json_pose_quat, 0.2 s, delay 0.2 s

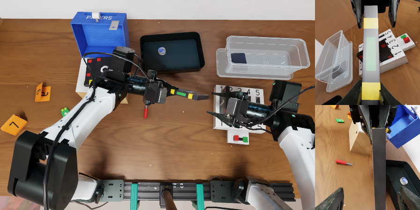R 263 -134 214, 33 90 -28, 88 -19 43, 54. L 304 -16 208, -5 -96 -28, -86 18 -48, 14. Camera 62 33 786, 32 0 -95, 1 -100 0
{"right": {"position": [0.263, -0.134, 0.214], "rotation": [0.222, -0.530, -0.597, -0.559], "gripper": 0.054}, "left": {"position": [0.304, -0.016, 0.208], "rotation": [0.312, 0.382, -0.702, 0.514], "gripper": 0.014}}

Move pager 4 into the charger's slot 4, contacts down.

{"right": {"position": [0.265, -0.146, 0.223], "rotation": [0.209, -0.510, -0.604, -0.575], "gripper": 0.055}, "left": {"gripper": 0.005}}
